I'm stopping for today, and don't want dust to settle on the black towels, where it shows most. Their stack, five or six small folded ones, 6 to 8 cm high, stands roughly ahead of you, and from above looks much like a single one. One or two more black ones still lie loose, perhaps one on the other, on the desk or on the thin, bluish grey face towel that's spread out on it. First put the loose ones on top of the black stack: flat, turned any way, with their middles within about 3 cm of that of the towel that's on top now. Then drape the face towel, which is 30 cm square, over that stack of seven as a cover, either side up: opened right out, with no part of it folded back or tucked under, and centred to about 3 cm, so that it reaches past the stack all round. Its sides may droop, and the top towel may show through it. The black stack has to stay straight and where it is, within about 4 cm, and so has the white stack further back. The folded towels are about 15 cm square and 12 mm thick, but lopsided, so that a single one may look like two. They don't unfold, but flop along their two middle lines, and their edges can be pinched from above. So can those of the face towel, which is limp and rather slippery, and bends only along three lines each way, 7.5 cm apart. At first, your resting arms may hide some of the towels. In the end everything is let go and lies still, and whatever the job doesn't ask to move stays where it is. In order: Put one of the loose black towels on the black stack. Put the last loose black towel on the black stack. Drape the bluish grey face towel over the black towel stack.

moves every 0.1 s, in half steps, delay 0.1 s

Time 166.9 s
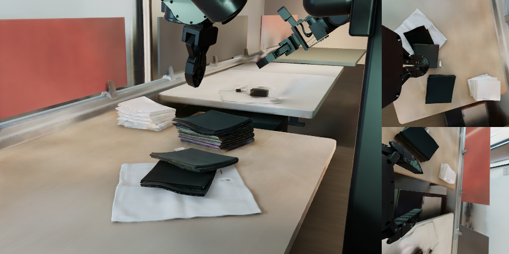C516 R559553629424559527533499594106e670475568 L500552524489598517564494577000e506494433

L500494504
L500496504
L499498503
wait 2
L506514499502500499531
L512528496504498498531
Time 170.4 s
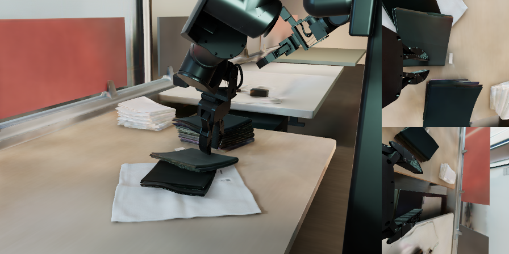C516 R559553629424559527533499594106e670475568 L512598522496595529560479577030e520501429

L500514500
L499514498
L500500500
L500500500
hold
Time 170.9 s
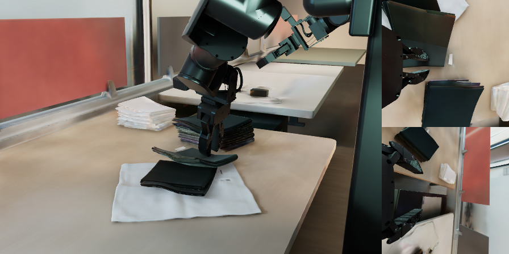C516 R559553629424559527533499594106e670475568 L512600523496595530560479577030e520502430

hold
L499504498
L499504498
L501504497500500500470
L501504497500500500470
L503504496500500500480
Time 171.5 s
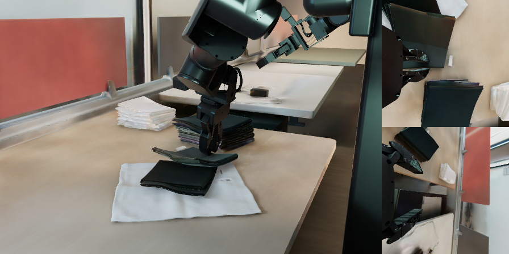C516 R559553629424559527533499594106e670475568 L512600523496595530560478577009e520502430

L500502496500500500492
L500502496500500500492
L501502497500500500492
hold
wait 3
L498486501
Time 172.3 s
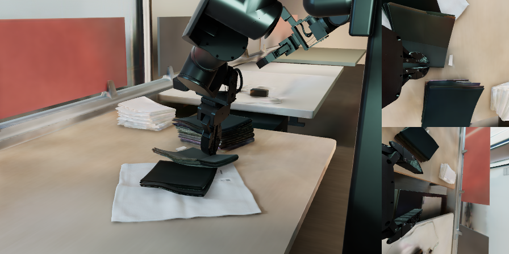C516 R559553629424559527533499594106e670475568 L512600523496595530560478577009e520501430

L498472501
L494438510502502499492
L489412517
L481396524
L484392525505502502492
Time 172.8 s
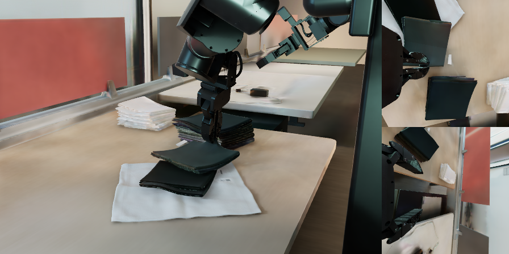C516 R559553629424559527533499594106e670475568 L512585523497596529560479577009e517498427

L483392523505504502492
L480392522505504502492
L477396528505504502492
L473400535e473494521
L465408548e465496537
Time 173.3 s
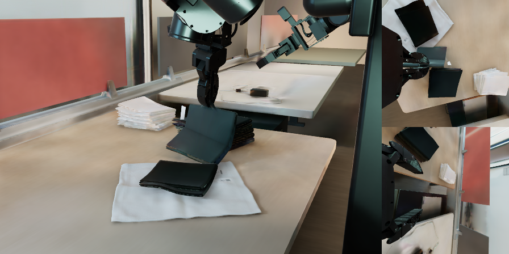C516 R559553629424559527533499594106e670475568 L508561527499596530562478575009e510494429

L461414559506502499492
L456424567504502500492
L454434570504502503492
L487460577e458488566
L515482578e469492564
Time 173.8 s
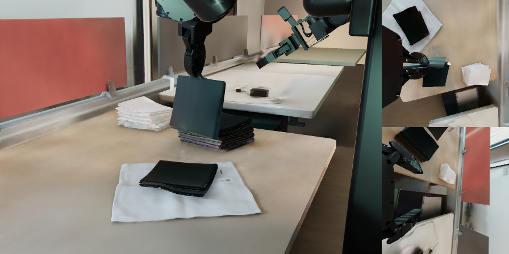C516 R559553629424559527533499594106e670475568 L500545542499595532562476575009e503494442

L546506577
L555522577
L563538571
L558550566e508514557
L556558563e509510554
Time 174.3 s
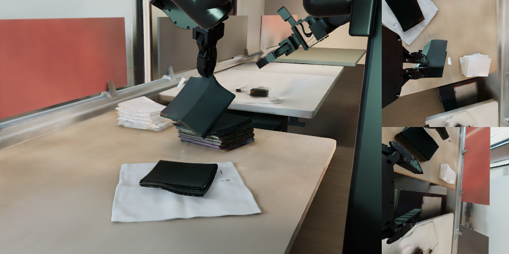C516 R559553629424559527533499594106e670475568 L514553560500595532562475574009e503498458

L547560559
L547566554
L545570551
L539570543
L533568537
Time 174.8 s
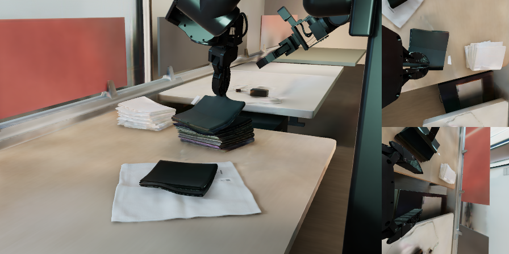C516 R559553629424559527533499594106e670475568 L524571573499595532563475574009e509502471

L522558524
L517548518
L509530513
L507516510
L503504510502500499524e492494506
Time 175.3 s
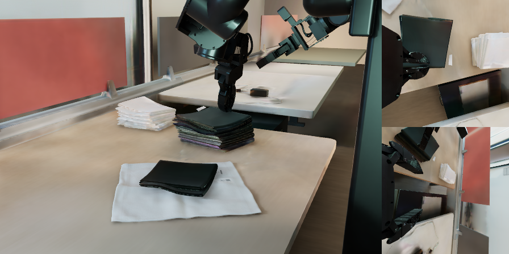C516 R559553629424558527533499594106e670475568 L528582577499595532563476574009e513504476

L502498508502500499524e491494505
L498494505503502501520
L497494504502500499507
L496494505
L497494506
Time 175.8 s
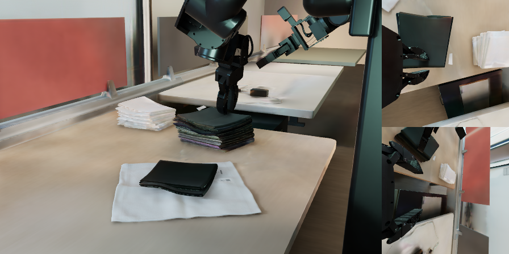C516 R559553629424558527533499594106e670475568 L528583577500595532563475574031e512504476

L498494505
L500496504
L502496504
L501498502
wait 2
L498482496500498500500
L495466491498494501500
L479458461498488501500
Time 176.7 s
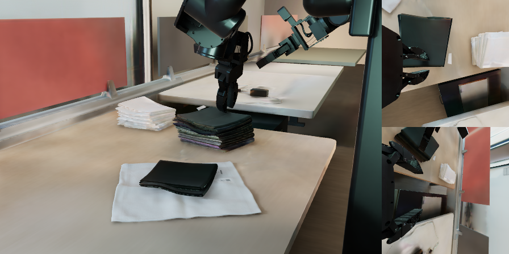C516 R559553629424558527533499594106e670475568 L527579577499595532562476575031e511503472

L470456432498484501500
L457478398498480501500
L455494386498480501500
L449506375496478500500
L451502379498478501500
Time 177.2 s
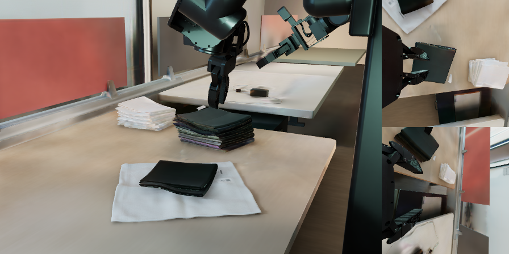C516 R559553629424558527533499594106e670475568 L516573552493595529548478585031e509501451

L450506377496478502500
L452510376496480500500
L452516381496480502500
L453524378496478502500
L454530377496480500500
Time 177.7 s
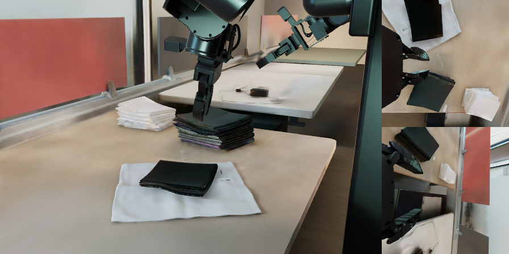C516 R559553629424558527533499594106e670475568 L503576522486596526531479593031e511492425

L452536373494480501500
L461546398496482500500e526470447
L472556418496484500500e526488468
L486564453496490500500
L497566481
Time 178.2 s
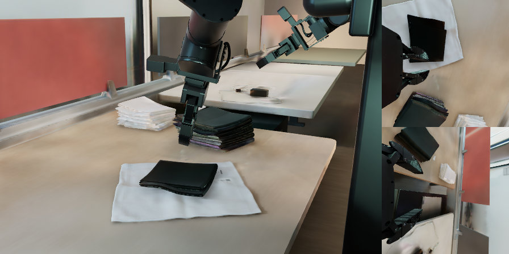C516 R559553629424558527533499594106e670475568 L493588500482596521518483597031e515485413

L506550499
L504534495
L503518496
L505508497
L503504496
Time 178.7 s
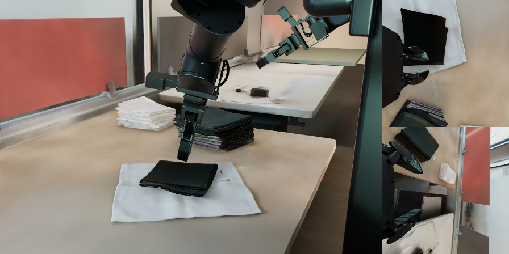C516 R559553629424558527533499594106e670475568 L493594500482596521518483597031e516488415

L503504496
L503504496
L503504496
L504502498
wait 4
L501506497
L500512496502498499500
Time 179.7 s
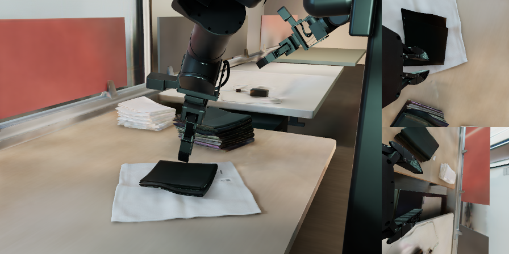C516 R559553629424558527533499594106e670475568 L494595500482596520518483597031e517489415

L500514496502496499500
L500514496
L502514499
L499514498
L500514500
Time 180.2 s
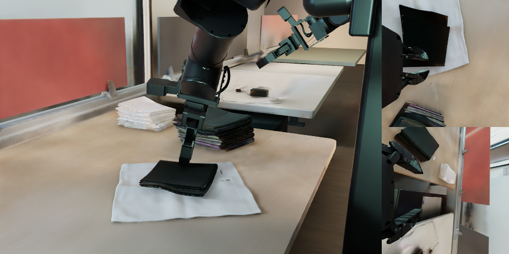C516 R559553629424558527533499594106e670475568 L494599499482596521517482597031e517490416

L500500500
L500500500
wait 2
L500502500
L500504500
L500504500500500500469
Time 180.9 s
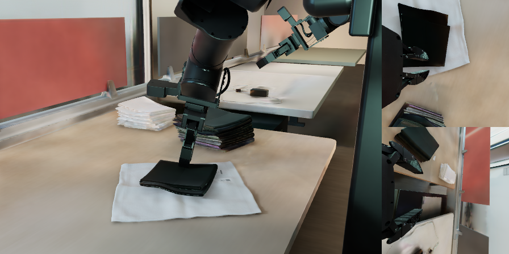C516 R559553629424558527533499594106e670475568 L494599500482596521516482597031e517490416

L499502498500500500469
L500502500500500500479
L500502496500500500492
L500502496500500500492
L500502496500500500492
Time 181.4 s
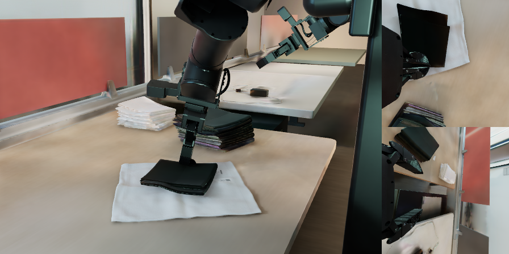C516 R559553629424558527533499594106e670475568 L494599500482596522517481597009e517490416

L500502496
hold
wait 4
L501486502500502500492
L501472506500506500492
L502438521502512499492
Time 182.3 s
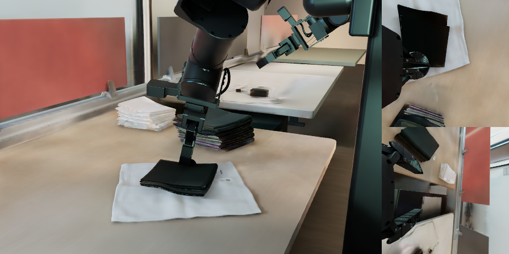C516 R559553629424558527533499594106e670475568 L495598499483596520518483597009e516488415

L497410533504516500492
L491394539507518501492
L493390538507518501492
L492390540505518502492
L495392541505520502492
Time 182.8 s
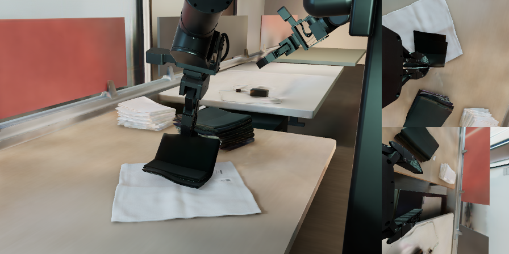C516 R559553629424558527533499594106e670475568 L496575504488596524532481593009e511481413

L496398552507520501492
L496404556507518501492
L498412572508520502492e478518535
L500418580506520503492e475528550
L504428591507518501492
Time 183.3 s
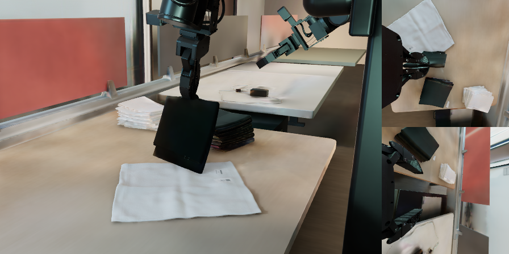C516 R559553629424558527533499594106e670475568 L497554517494596528548479585009e505480419

L502434597507520501492
L506442599507520501492
L507446598505520502492
L524466596504514500492
L537484594504508500492e475510584
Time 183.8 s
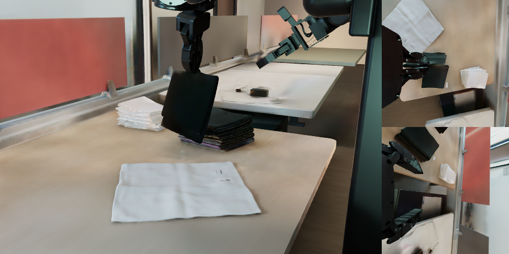C516 R559553629424558527533499594106e670475568 L500542540499595531560476576009e498487439

L553508585e485512578
L557520581
L561536576
L559546573
L557556567e514520565
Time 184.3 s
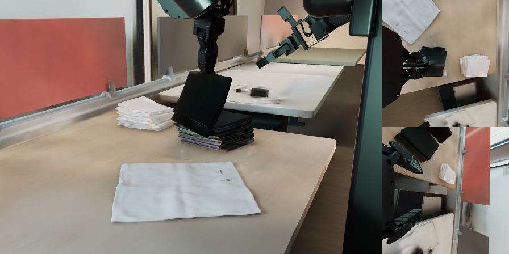C516 R559553629424558527533499594106e670475568 L513550560498595532561476576009e498493458

L555560564e513514563
L545562558
L543566554
L540570544
L535570540
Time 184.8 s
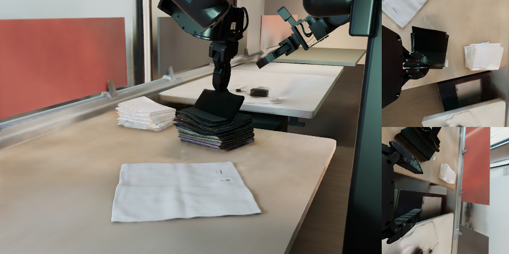C516 R559553629424558527533499594106e670475568 L524568574499595532561475575009e504498472

L525558530
L518548520
L509530513
L507516510
L506502511502500499524
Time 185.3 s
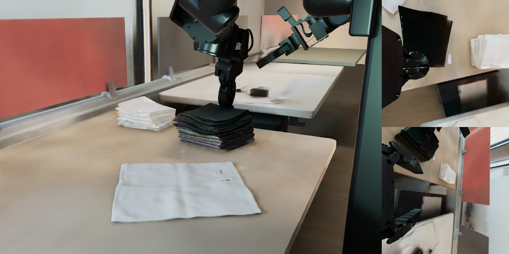C516 R559553629424558527533499594106e670475568 L528580578499595532561476575009e509501477

L505496509502500499524
L504494507502500499519
L503494505503500501507
L503494505
L503494505
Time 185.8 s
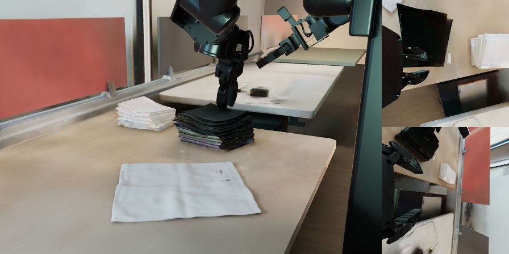C516 R559553629424558527533499594106e670475568 L528580578499595532561475575031e509501478

L499496503
L499496503
L499496503
L499498503
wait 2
L495482496498496501500
L495464491498492501500
L480456463499482498500
L466456437497474499500
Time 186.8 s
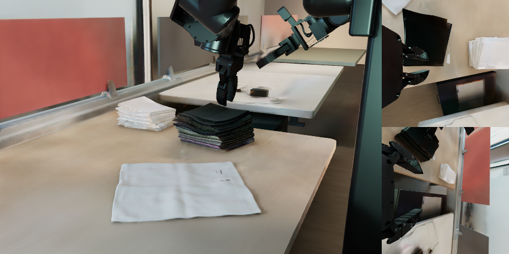C516 R559553629424558527533499594106e670475568 L526573576496595532556476579031e508501472

L448476408497470499500
L444492396499470498500
L434506381496468500500
L438504385496468500500
L438508384496468500500
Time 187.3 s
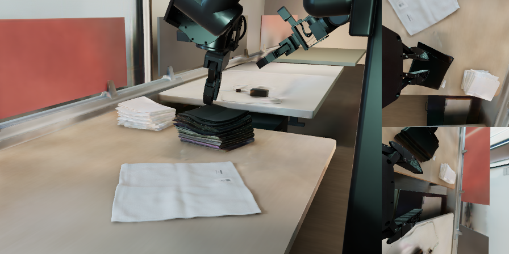C516 R559553629424558527533499594106e670475568 L510570549487596527531478593031e508500449

L437512386496468500500
L438526388496468500500
L443538390497468499500
L445550389496468500500
L446556391496468500500
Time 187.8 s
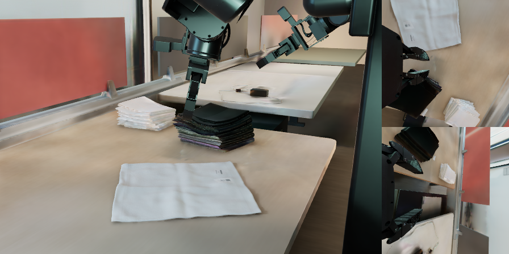C516 R559553629424558527533499594106e670475568 L493577521480596520503480598031e510494428

L458568414495476498500
L469576433495482498500
L486574466497490499500e523522506
L499572489e524530519
L507552501
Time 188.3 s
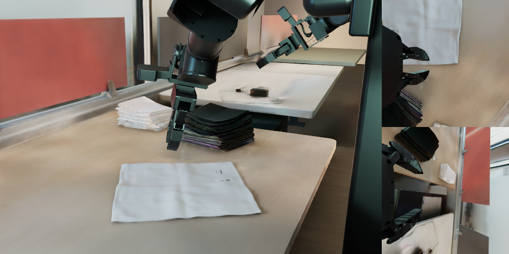C516 R559553629424558527533499594106e670475568 L485594509477596516489482598031e514494423

L503532496
L504516495
L507508496
L505506497
L505506497
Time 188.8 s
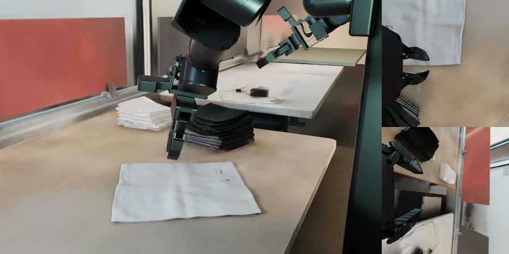C516 R559553629424558527533499594106e670475568 L485597509477596515489482598031e516496425

L505504497
L504502498
hold
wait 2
L504506500
L506512499500498500500
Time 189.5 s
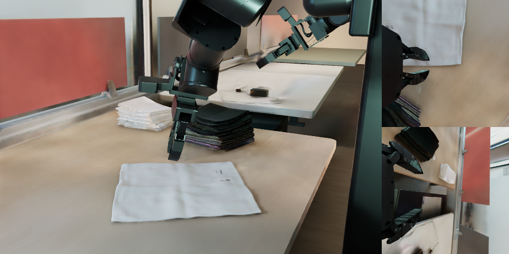C516 R559553629424558527533499594106e670475568 L486598509477596515489482598031e516497426

L509512500
L506512499500496500500
L503514501
L503514501
L500514500
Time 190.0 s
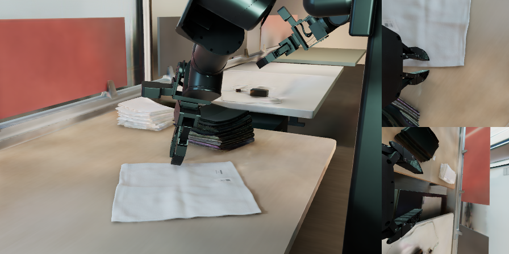C516 R559553629424558527533499594106e670475568 L487601509477596514487482598031e517498427

L498514501
L500500500
L500500500
hold
hold
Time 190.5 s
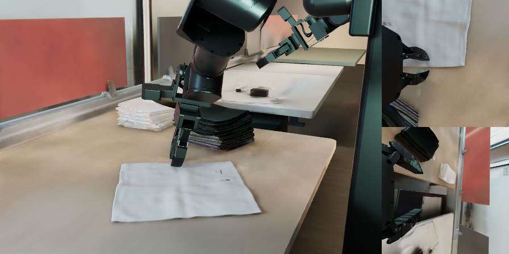C516 R559553629424558527533499594106e670475568 L487602509477596514487482598032e517499427

L500502500
L500504500
L500504500500500500468
L500504500500500500468
L500502500500500500478
L502504492497500499492
L502504495499500498492
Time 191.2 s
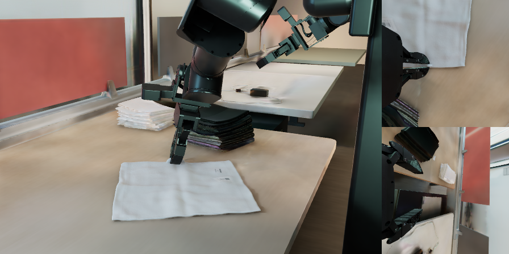C516 R559553629424558527533499594106e670475568 L487602510477596515488482598009e517499428

L502504495500500500492
L500502496
L500502496
L500502496
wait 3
L502488504500504500492
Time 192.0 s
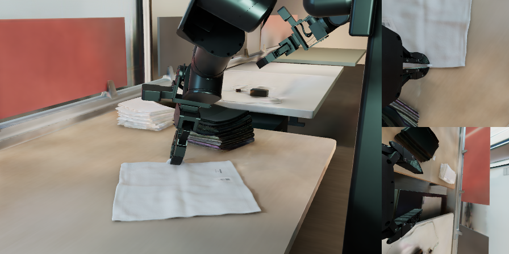C516 R559553629424558527533499594106e670475568 L487603509477596515488482598009e517498427

L504474507500508500492
L506442524502518499492
L505416538504524500492
L500400547505528502492
L502398546505530502492
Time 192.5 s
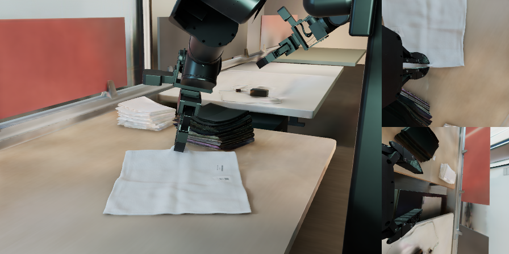C516 R559553629424558527533499594106e670475568 L491589513482597517504483598009e513493425

L500396550508530502492
L501396549507530501492
L503400553505530502492
L502402558506530503492e475492520
L508406566508530502492e474498532
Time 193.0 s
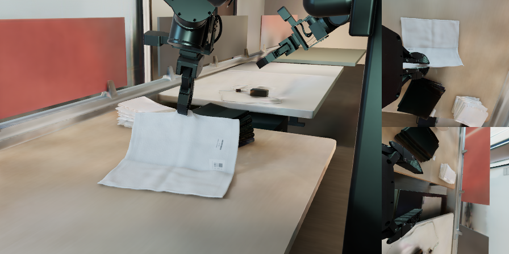C516 R559553629424558527533499594106e670475568 L494566523488596524531481593009e504487427

L511408571507530501492
L513412575507530501492
L510414578508530502492
L518426579506528503492
L526436582505526502492
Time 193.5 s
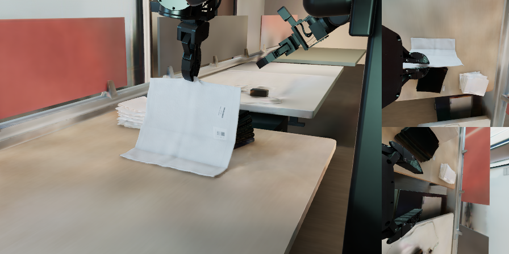C516 R559553629424558527533499594106e670475568 L499546541496595529554477581009e497487440

L543452584504514500492e470492580
L546462586e476494583
L559478584
L562488587
L564504586507502496492
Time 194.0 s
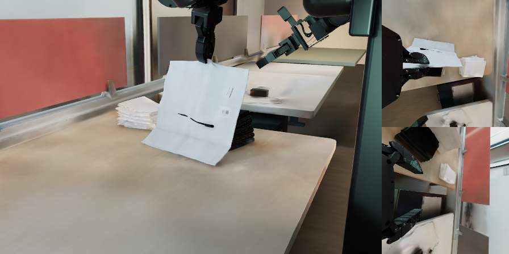C516 R559553629424558527533499594106e670475568 L512539561498595530559476578009e494488459

L562516585514502492492e505502561
L559536575515500490492e507504546
L552546572513500491492
L550558564508500494492
L546568557
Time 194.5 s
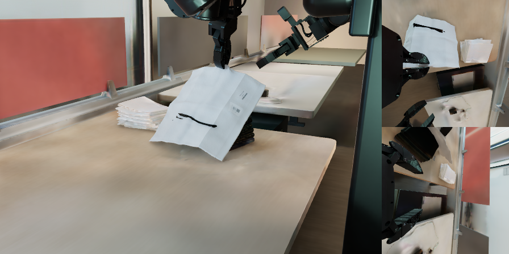C516 R559553629424558527533499594106e670475568 L526549581505591541557464574009e498492474

L541572551
L536574546
L529574537
L524572528
L516562521
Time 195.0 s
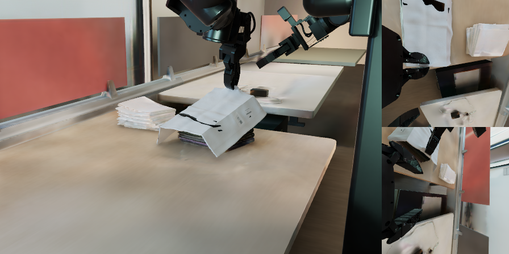C516 R559553629424558527533499594106e670475568 L534569591505591541557464574009e506497484

L511550517
L507532512
L505518509
L502506508
L504498507
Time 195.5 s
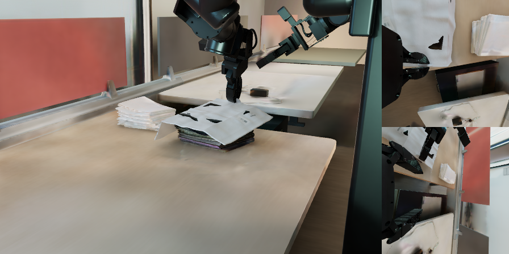C516 R559553629424558527533499594106e670475568 L536578593505591540557464574009e510499487

L503496505
L503494505
L501494506
L501494506
L501494506
L500496504
L500496504
hold
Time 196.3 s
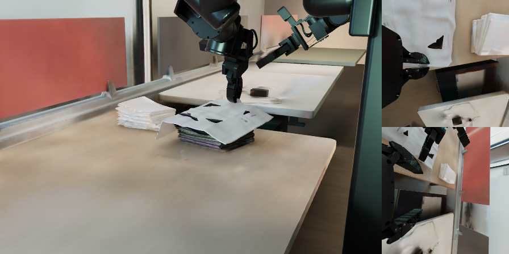C516 R559553629424558527533499594106e670475568 L536577593505591541557464574009e511499488

hold
hold
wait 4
L500500500500500500526
L500500500500500500526
L500500500500500500521
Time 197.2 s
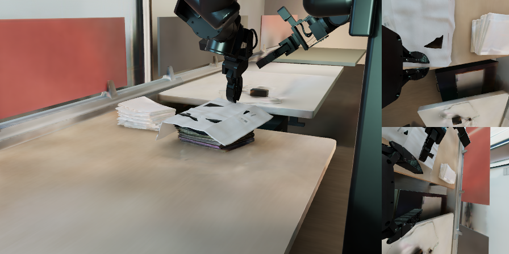C516 R559553629424558527533499594106e670475568 L536577593505591541557464574026e510499488

L500500500500500500508
hold
hold
hold
hold
L499482498
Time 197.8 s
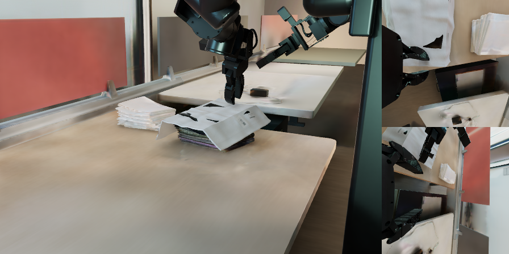C516 R559553629424558527533499594106e670475568 L536577593505591541557464574034e510498487

L498464496
L486430483500500500507
L475406470500500500507
L453408446502500499505
L438422422
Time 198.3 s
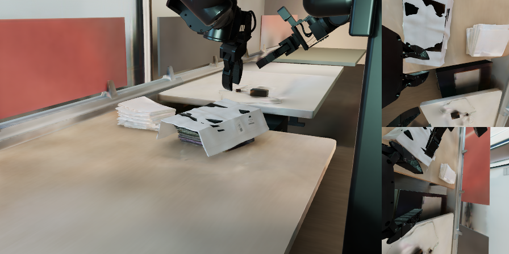C516 R559553629424558527533499594106e670475568 L532559587506591541557463574040e504496480

L435442421
L447448435
L466466454
L478480471
L492492486
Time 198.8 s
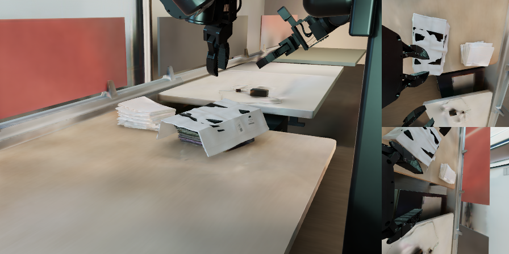C516 R559553629424558527533499594106e670475568 L520549572505591541556463574040e495491465

L497498495
hold
hold
hold
hold
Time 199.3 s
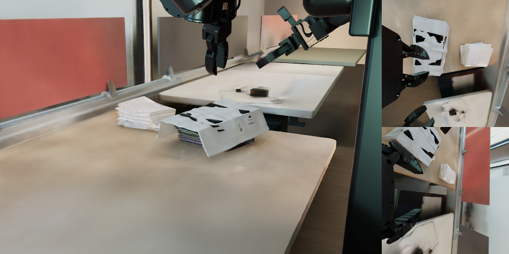C516 R559553629424558527533499594106e670475568 L519548572505591541556463574040e495490464

hold
hold
hold
hold
hold
